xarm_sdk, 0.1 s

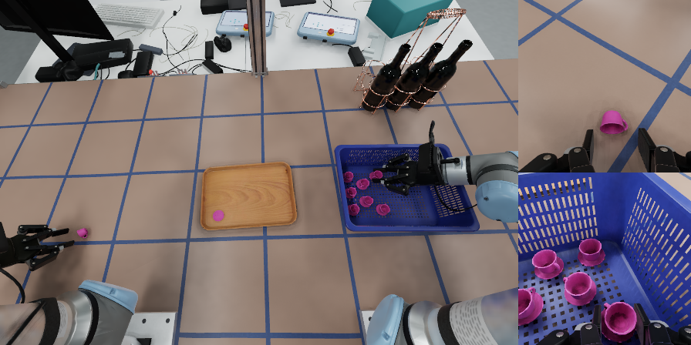R 499 -380 22, 25 69 -68, 94 -34 0, 34. L 325 604 41, 39 -48 -79, -78 -62 0, 46. Camera 225 -13 697, 41 3 -91, -2 -100 -5
right.set_servo_cartesian([499.4, -379.8, 21.7, -180.0, -47.5, 70.2])
right.set_gripper_position(334)
left.set_servo_cartesian([325.4, 604.0, 40.6, -179.8, -38.1, -51.6])
left.set_gripper_position(444)

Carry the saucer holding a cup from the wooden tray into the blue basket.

right.set_servo_cartesian([499.4, -379.8, 21.5, -180.0, -47.5, 70.2])
right.set_gripper_position(240)
left.set_servo_cartesian([335.8, 594.9, 21.5, -179.8, -38.1, -53.7])
